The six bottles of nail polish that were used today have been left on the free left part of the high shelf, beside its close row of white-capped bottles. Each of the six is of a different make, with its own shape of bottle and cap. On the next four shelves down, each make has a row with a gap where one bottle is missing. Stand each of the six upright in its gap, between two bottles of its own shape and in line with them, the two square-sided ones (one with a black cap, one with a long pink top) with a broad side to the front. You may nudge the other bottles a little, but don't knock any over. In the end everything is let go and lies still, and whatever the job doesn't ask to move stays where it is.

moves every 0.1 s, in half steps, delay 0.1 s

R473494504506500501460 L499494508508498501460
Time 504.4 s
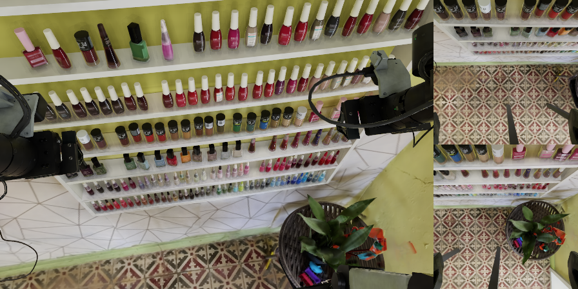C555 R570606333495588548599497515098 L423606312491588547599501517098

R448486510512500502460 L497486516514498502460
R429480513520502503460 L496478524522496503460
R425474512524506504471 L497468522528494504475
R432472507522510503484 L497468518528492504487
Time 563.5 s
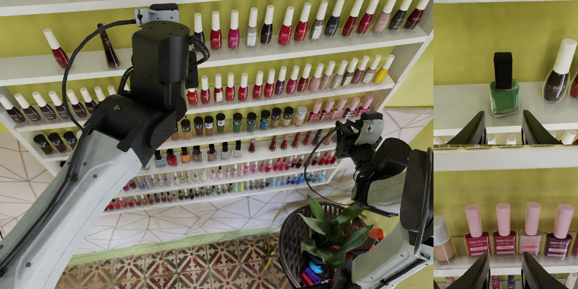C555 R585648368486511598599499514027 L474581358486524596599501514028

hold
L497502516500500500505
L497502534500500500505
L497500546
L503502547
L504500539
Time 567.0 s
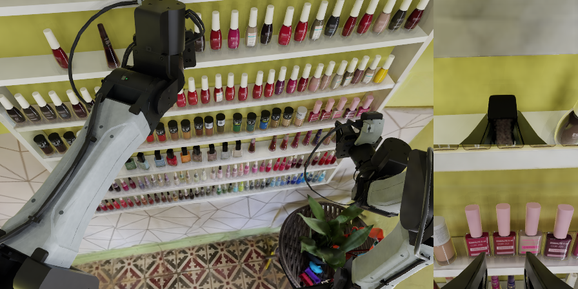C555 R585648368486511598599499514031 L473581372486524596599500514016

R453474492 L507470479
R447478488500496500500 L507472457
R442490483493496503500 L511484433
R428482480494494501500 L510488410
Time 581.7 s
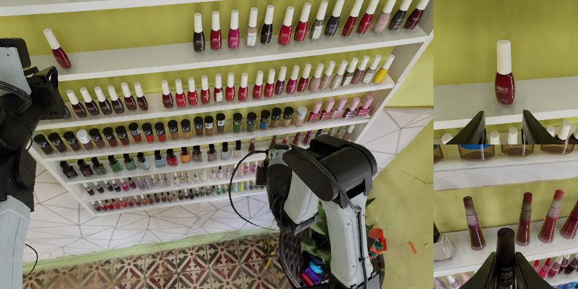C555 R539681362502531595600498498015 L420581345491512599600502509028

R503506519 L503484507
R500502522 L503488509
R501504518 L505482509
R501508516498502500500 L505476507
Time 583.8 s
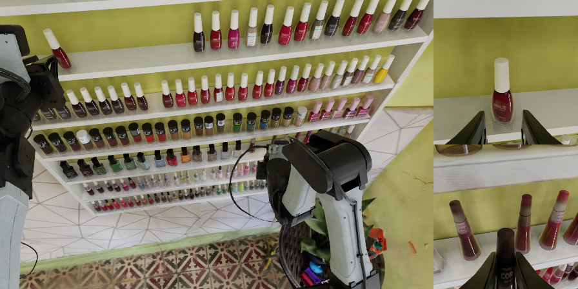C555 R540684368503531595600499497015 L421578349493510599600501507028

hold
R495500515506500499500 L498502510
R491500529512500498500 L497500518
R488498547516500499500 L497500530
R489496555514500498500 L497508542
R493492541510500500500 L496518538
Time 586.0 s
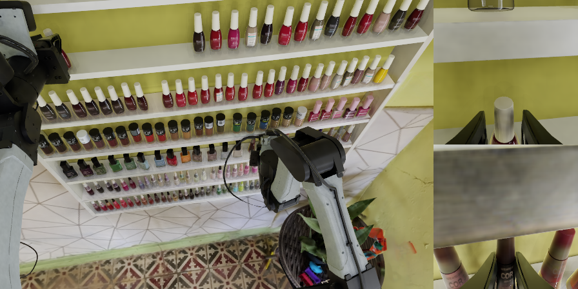C555 R537688384504519598600498497015 L420576361492509599600501508028

L500516512
L501510506
L500504502
hold
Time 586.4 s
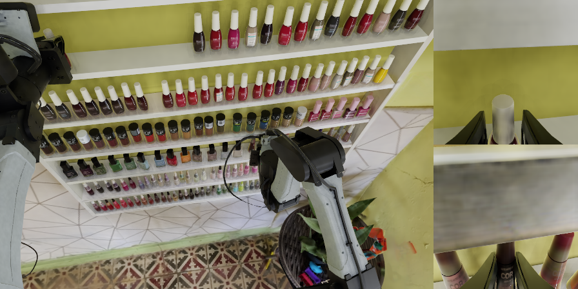C555 R537688384504518598600498497015 L420578363493510599600501507028

hold
R498502498500498500514 L500502500500500500495
R500502498500498500513 L500502500500500500495
R500504498500500500508 L500502500500500500490
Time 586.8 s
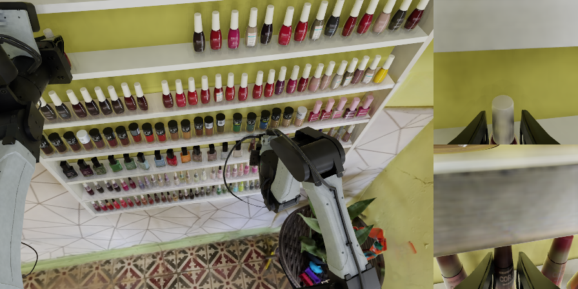C555 R537687384504517598600499497024 L420578363493510599600501507025

R500506498 L500504500498500500490
R500504498 L500504500498500500490
L500502500500500500492
L500504500500500500495
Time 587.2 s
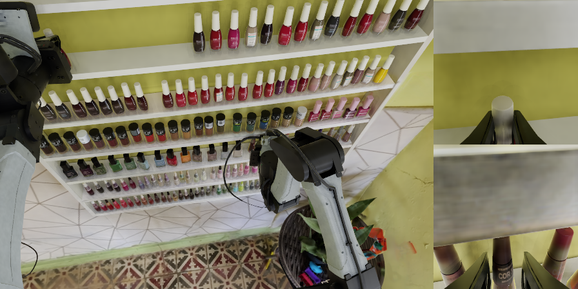C555 R537688384504517598600499497027 L420578363493510599600501507015

L500504500498500500495
R497490493 L500488486498500500505
R494480485 L498474473
R498474475498500500500 L509476447
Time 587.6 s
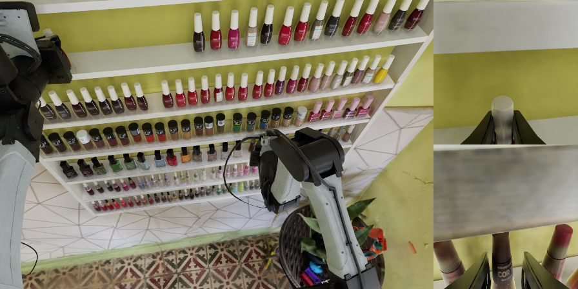C555 R538689383504518598600498497027 L420578362493511599600501507015

R496460473 L519482422
R497448479504500503500 L526486411
R502454472501502504500 L538512427504496501500
R506464462497502504500 L548542451500492500500
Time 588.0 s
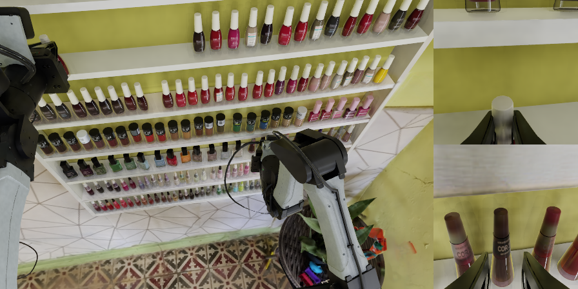C555 R538688378502522598600496498027 L423575352492510599600501508015

R505470458495504503500 L555560470496492499500
R505474456495504505500 L550564482496488497500
R507474457495504507500 L545558485500484498500
R509476457495506507500 L545556487502482498500
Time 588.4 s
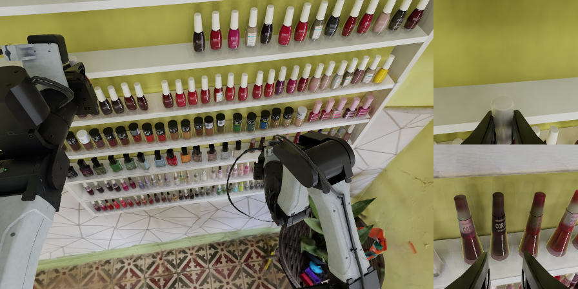C555 R539687369502527596600495500027 L435584349493511599600501507015

R508474465497506506500 L542558489500480500500
R505474470499506506500 L538562490498480500500
R506476475499506506500 L536560490500480500500
R504478486501506506500 L536560492500480500500
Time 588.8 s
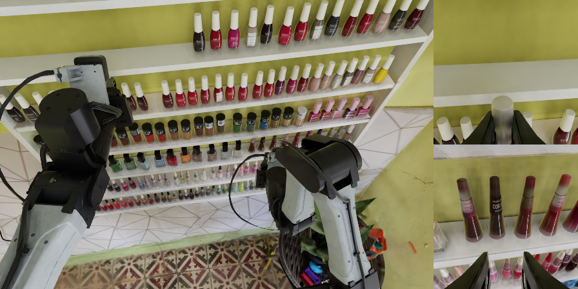C555 R539687362502532595600496500027 L446593349489510599599501511015

R503478496503506507500 L537566494498480500500
R502478502505504505500 L537572498496480499500
R502478502505504505500 L532574503494480499500
R500478502505504505500 L523566506494482501500
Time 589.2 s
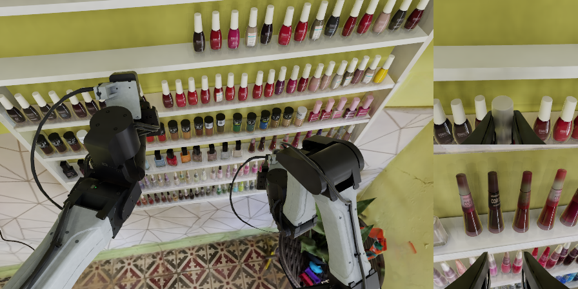C555 R540687361502533594600496499027 L456600349484508598599500516015

R499476504505504505500 L515554505494484501500
R499480504505504505500 L510546504496486501500
R502490502 L504534499498490500500
L497528506496492501500
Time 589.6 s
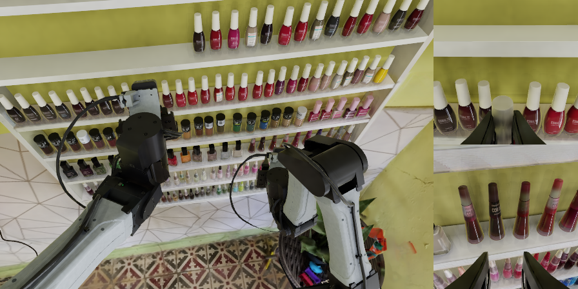C555 R540684361503531595600498498027 L461607351479509597598500521015

L492524509496494501500
L494518515
L494508515
L491502517
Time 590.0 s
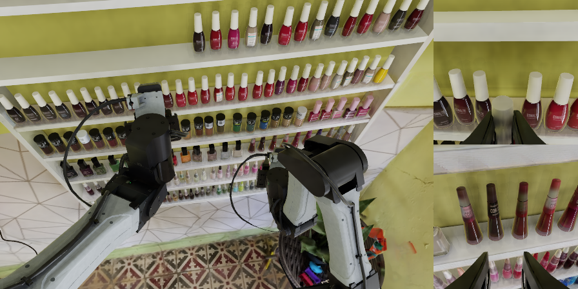C555 R540684361503531595600499497027 L462611353477512597597502523015

L493494517
L493490517
L492484513507498497500
L491480509507498497500
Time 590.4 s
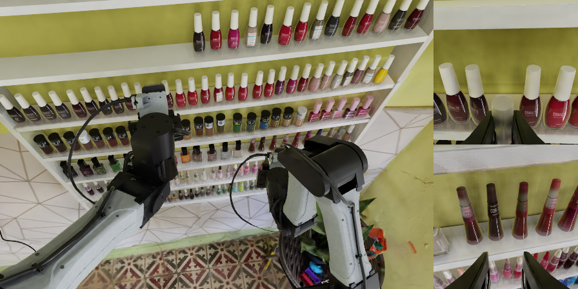C555 R540684361503531595600499497027 L462613354477513596597502523015

L491482507
L491482505
L491482505
L491482505
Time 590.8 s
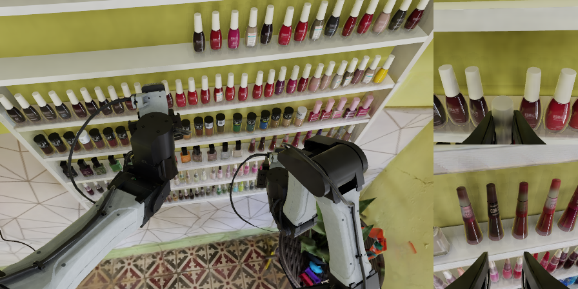C555 R540684361503531595600499497027 L462613355477512596597502523015

L493486505
L498492502
L500496502
hold
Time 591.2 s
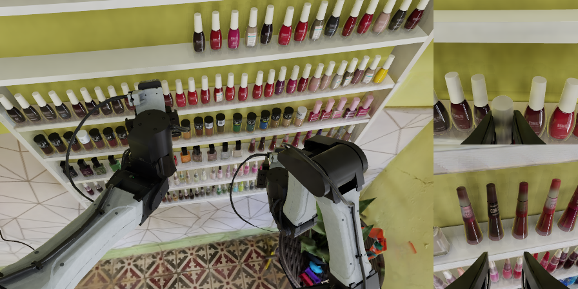C555 R540684361503531595600499497027 L461611355475511596597501525015

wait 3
L500500512
L498500524
L496502540
L497502546
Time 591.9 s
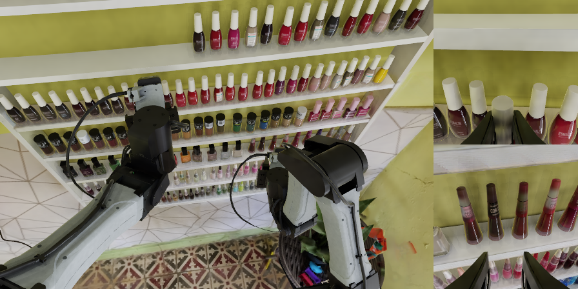C555 R540684361503531595600499497027 L461610358475510596597500525015

L498502536
L500506528
L500506524
L500508524
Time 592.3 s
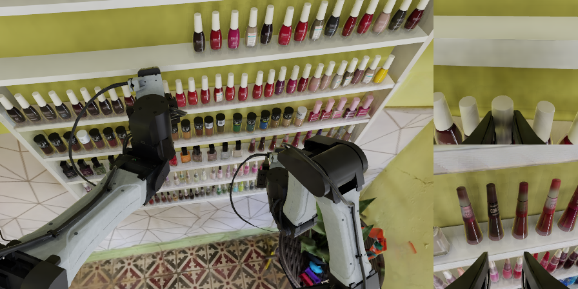C555 R540684361503531595600499497027 L460610364475510596597500525015

L501508518
L500510512
L501514508
L501514506
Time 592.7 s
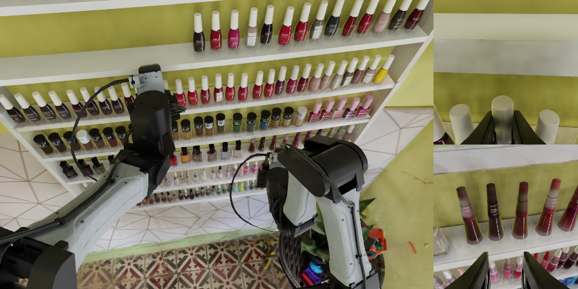C555 R540684361503531595600499497027 L460611367475510596597499525015

L501520504
L500524502
L500522500
L500524498495500503500
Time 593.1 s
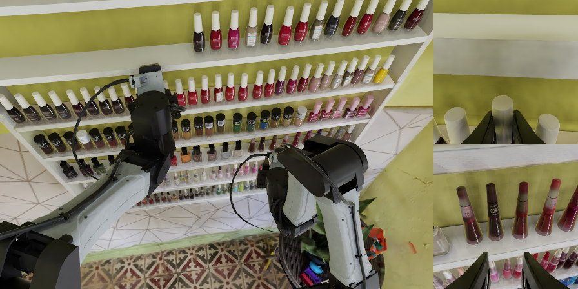C555 R540684361503531595600499497027 L460612368476509597597498525015

L501524496493500505500
L499524496493500505500
L499526496493500505500
L499526496493500505500
L499526496493500503500
L499524496493500503500
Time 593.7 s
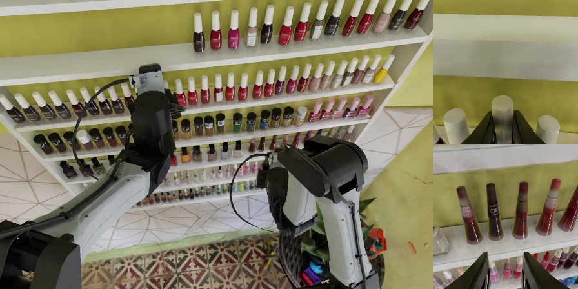C555 R540684361503531595600499497027 L460612368476508597597498525015

L499518496
L500510498
L500506498
hold
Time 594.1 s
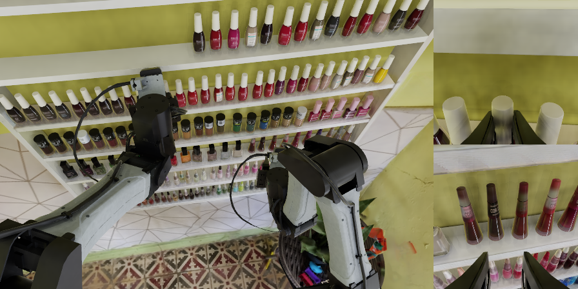C555 R540684361503531595600499497027 L460614368476510596597499525015

hold
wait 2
L500500500500500500514
L500500500500500500509
hold
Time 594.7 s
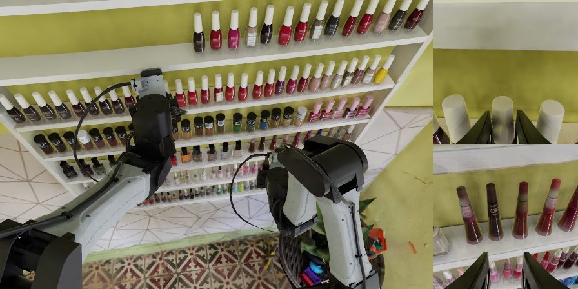C555 R540684361503531595600499497027 L460614368476510596597500525023

hold
hold
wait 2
L506486489
L510470477
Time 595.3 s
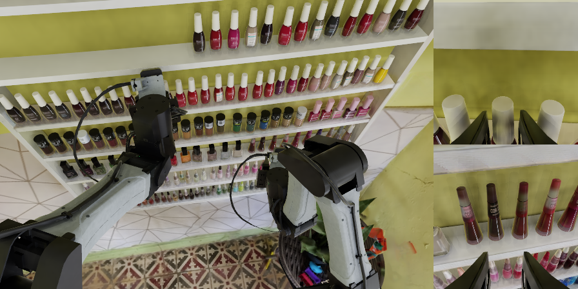C555 R540684361503531595600499497027 L460615368476511596597500525024

L511464455
L511450441509500497500
L510456437509498497500
L506472450507496497500
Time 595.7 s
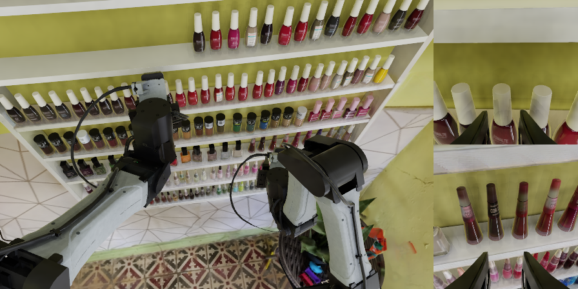C555 R540684361503531595600499497027 L461613362477513596597502523024

L503482458504496499500
L502486462
L501484466505498497500
L503480470507498497500
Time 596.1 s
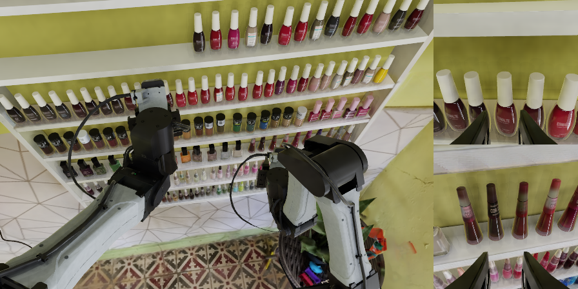C555 R540684361503531595600499497027 L462612356476512596597502524024

L502482472505498497500
L502484472505498497500
L502484472505498497500
L502484476505498497500
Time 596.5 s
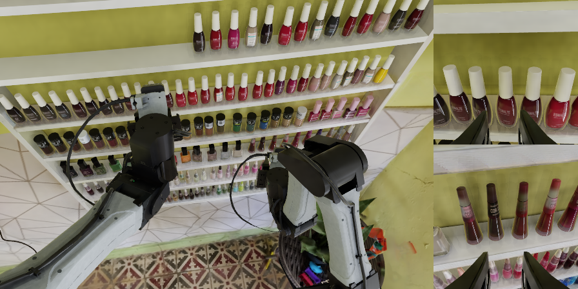C555 R540684361503531595600499497027 L462612353476512596597502524024

L501484482505498497500
L500484488505498495500
L500486490505498495500
L500486490505498497500
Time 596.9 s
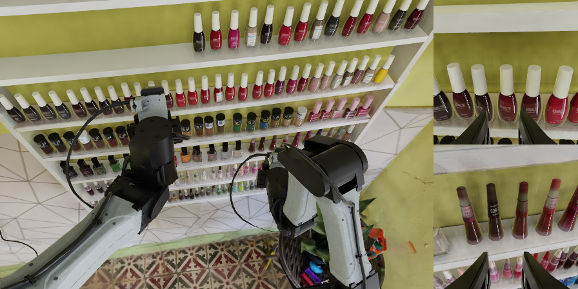C555 R540684361503531595600499497027 L462612352476512596597503524024

L502486490505498497500
L501486492
L499492494
L498496498
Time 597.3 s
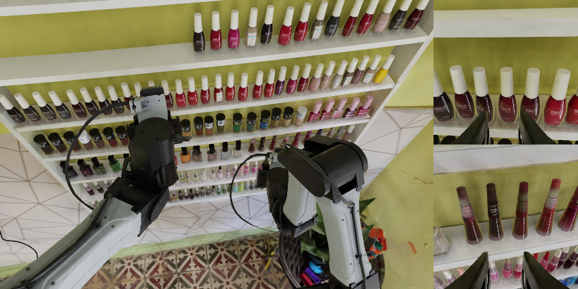C555 R540684361503531595600499497027 L462610351476511596597502524024

hold
hold
hold
hold
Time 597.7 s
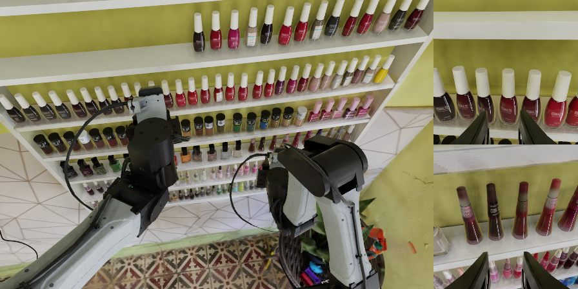C555 R540684361503531595600499497027 L462610350475510596597501525024

hold
hold
hold
hold
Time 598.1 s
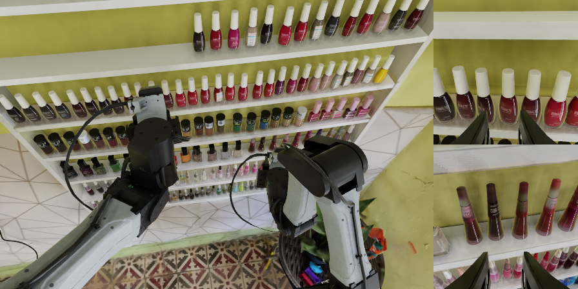C555 R540684361503531595600499497027 L462610350475510596597501525024

hold
hold
hold
hold
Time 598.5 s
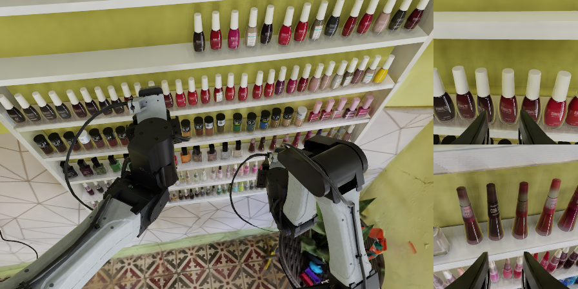C555 R540684361503531595600499497027 L462610350475510596597501525024

hold
hold
hold
hold
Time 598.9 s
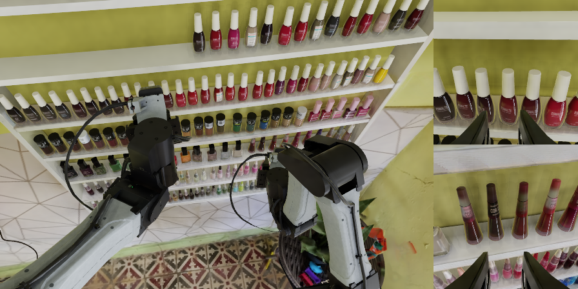C555 R540684361503531595600499497027 L462610350475510596597501525024

done
